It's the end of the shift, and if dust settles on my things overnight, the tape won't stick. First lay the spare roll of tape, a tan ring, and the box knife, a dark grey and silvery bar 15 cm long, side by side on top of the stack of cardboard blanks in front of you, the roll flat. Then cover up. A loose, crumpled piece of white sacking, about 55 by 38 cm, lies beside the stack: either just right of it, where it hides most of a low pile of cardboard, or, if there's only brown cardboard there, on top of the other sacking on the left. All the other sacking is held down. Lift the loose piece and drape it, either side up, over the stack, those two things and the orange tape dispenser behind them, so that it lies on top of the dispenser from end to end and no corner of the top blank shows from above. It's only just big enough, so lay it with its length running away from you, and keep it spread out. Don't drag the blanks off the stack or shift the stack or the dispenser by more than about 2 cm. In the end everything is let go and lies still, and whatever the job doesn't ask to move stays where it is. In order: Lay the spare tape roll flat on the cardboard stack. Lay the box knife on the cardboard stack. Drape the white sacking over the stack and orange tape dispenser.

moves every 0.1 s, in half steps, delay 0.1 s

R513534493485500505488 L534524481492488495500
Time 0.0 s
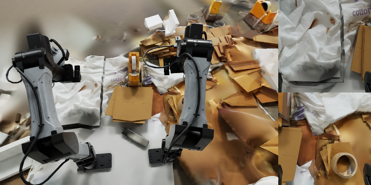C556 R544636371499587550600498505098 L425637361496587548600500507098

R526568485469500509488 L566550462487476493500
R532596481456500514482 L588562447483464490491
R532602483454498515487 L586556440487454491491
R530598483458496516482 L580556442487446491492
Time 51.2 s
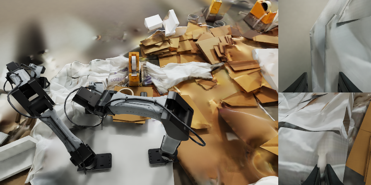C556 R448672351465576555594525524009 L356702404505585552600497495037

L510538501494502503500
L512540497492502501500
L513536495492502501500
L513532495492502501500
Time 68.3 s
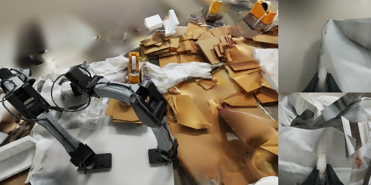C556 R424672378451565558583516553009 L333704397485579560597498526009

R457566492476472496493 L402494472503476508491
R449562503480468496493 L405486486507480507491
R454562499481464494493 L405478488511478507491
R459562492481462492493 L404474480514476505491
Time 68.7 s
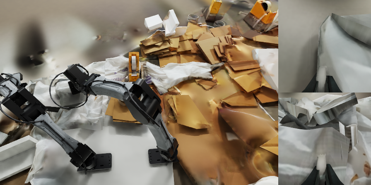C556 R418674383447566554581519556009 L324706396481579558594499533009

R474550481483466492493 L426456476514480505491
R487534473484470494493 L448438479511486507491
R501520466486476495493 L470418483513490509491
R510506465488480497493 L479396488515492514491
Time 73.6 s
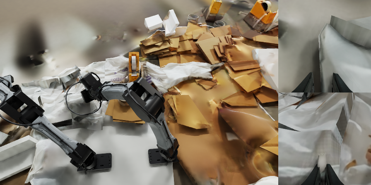C556 R427693378442571540573523565009 L319704388478581554591498541029

R497550494495496491493 L499536488490504499500
R496540496495498493493 L502508482490504497500
R496520498 L502482478490504497500
R496506498 L504462478494504501500
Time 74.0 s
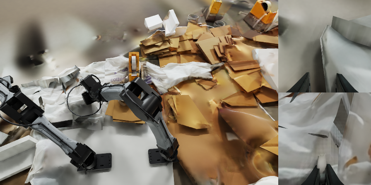C556 R427699378444574538573522564009 L318702386480583552591497541031

R496500498 L508456481496504504500
R496500498 L541460488496502502496
R496500498 L565442496498500504500
R496500500 L562438500
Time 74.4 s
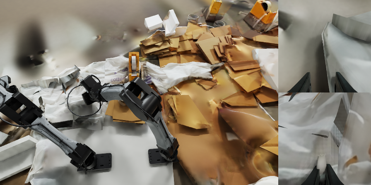C556 R427700378445574538573522564009 L321699383479583551591496542028

R496498500 L574444507499496506495
R496498500 L589466513498496504495
R496496500 L602482508494494497500
R496496500 L601480510496494498495
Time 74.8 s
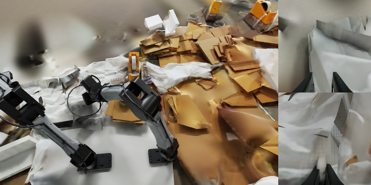C556 R427700377445574538573522564009 L331691385476581553590498544024

R496496500 L598476506498492502495
R496496502 L594476503498490502500
R498496502 L598482504496492502493
R498496502 L600490504496492500493
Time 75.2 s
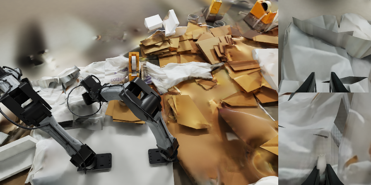C556 R427700377445574538573522564009 L344686388473580554589498546015

R498496500 L591498499494492499500
R498496500 L581506498494492499495
L571512495494494501495
L565516494494496501500
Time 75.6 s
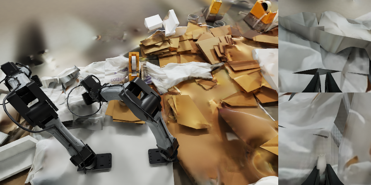C556 R427700377444574538573522565009 L356686390472580554587498548006

L553514491492498501500
L545512492494498501500
L541510492494498503500
L541512490494498503500
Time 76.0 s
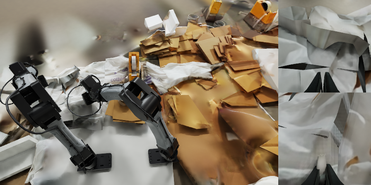C556 R427700377444574538573522565009 L362687391472580554587497549006

L539512492494500503500
L533510489494500501500
L533510489494500501494
L535508489494500503494
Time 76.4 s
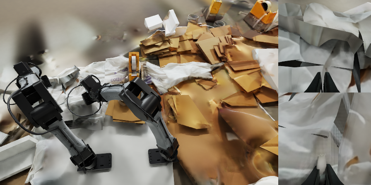C556 R427700377444574538573522565009 L365688391472580553587497550000

L535508491494500503500
L529508491494500503500
L521506488494500503500
L520506486494500503500
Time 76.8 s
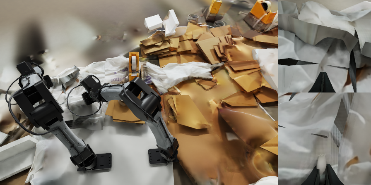C556 R427700377444574538573522565009 L367689391472580553587497550000

L519506488494502503500
L519506488494502503500
L515504491
L509502493
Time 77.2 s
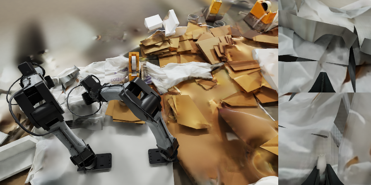C556 R427700377444574538573522565009 L369689391471581552587499550000

L505502494
L502502496
hold
hold
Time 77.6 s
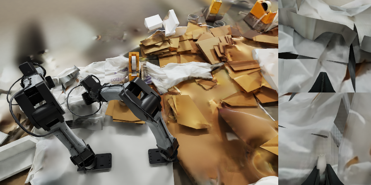C556 R427700377444574538573522565009 L369689390471581551587500550000

hold
R502504500 L500524518504502500500
R502510500 L498548538508502503500
R502516498 L499570550508502503500
R504522498 L501598550502500498500
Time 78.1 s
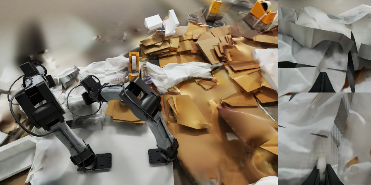C556 R426699378444573538573522565009 L368689396467574558588501548000

R507530495 L498610540497498494500
R511538493 L493600533499496494500
R513540491 L487582531501496494500
R515540489497500494493 L485572531500496496500
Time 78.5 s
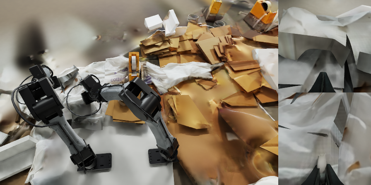C556 R425699378442572539572523565009 L367700402467573560588501547000

R515536489497500494493 L482558534500496496500
R517536490497500494493 L480540542
R517536490497500494493 L473514548506496499500
R515536489497500494493 L471502549506496501500
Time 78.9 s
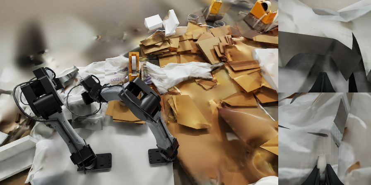C556 R426700378442571539572523565009 L366706406468574559588501547000

R513530491497500494493 L473492546504496498500
R511524493497500494493 L475486544
R509518495 L475476546
R506514497 L473470548504496498500
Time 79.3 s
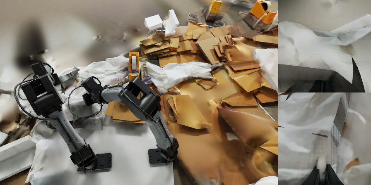C556 R427702378443573539573522565009 L363701412467573560588501547000

R504510496 L473470552508496501500
R502506496 L472474555508496501500
R500504496 L467484563508496501500
R500502496 L465490571510496501500
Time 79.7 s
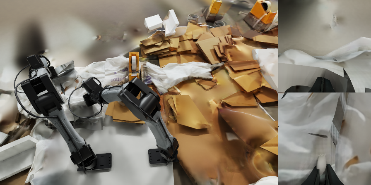C556 R427703378444573539573522564009 L359692420465570563588501547000

L460504574512496501500
L460516576512496501500
L462534575512498501500
L465548573512498501500
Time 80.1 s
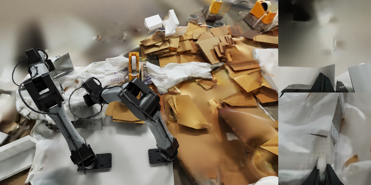C556 R428703377444574538573522564009 L353689431462563568588501547000

L467552553508498499514
L469548533504498498506
L467516487498500496505
L461486446495502493500
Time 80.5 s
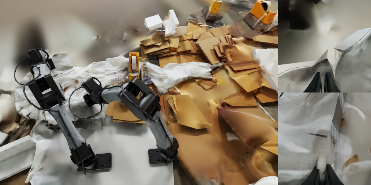C556 R428703377445574538573522565009 L350694437462562569588501547006

L454468419493504493509
L442444400497504494507
L438438393496506496509
L446452394494510495506
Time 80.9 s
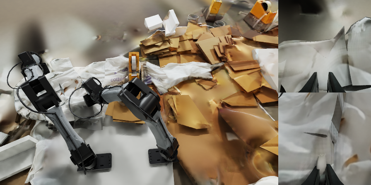C556 R428704377445574538573521565009 L343691421465569563588500548017

L451482392491512493508
L451504390489514491506
L449512388487514491509
L449508388489514493507
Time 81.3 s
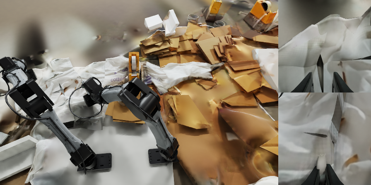C556 R428704377444574538573522565009 L335692401472578556589499546028

L452498401492514495507
L453488413496514498505
L456480435500512502505
L457476451504510504500
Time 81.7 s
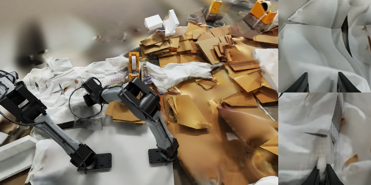C556 R428704377444574538573522565009 L330695384478584549590498543037

L467484469504510502500
L472488477504508502500
L475492489506506503500
L480500496506504499500
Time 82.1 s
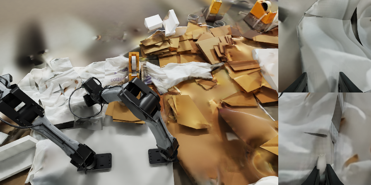C556 R428704377444574538573522565009 L327692379479585549592500540038

L482502498506502499500
L482502500506500499500
L484508498506500497500
L484508498506500497500
